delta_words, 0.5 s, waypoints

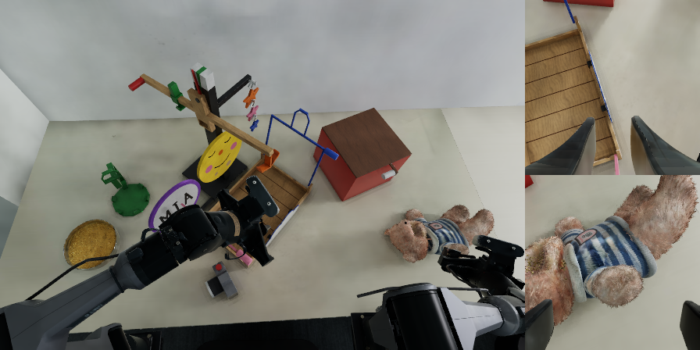R 503 727 175, 24 77 59, 94 -3 -34, 86. L 8 603 217, 46 82 34, 55 4 -83, 22. Camera 895, 2 88 48, 100 -2 0

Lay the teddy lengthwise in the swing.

R left 4 down 1 away 3 tipaway 1 ccw 1 tipleft 1 close 1 L left 95 up 65 near 10 tipaway 6 ccw 10 tipright 9 open 1
